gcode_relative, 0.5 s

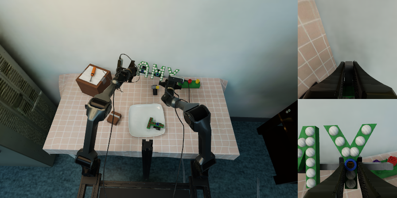R 527 -155 158, 94 -17 -30, -20 -98 -6, 20. L 611 92 151, 75 -24 -61, 59 -17 79, 12. Camera -190 -1 1019, 54 -1 -84, 1 -100 2

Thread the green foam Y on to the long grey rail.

T1 G91 G1 X0.2 Y0.0 Z-0.7 A-0.1 B-0.1 C0.1 S33.8
T2 G91 G1 X0.1 Y-7.4 Z3.5 A0.0 B0.8 C-0.4 S0.0
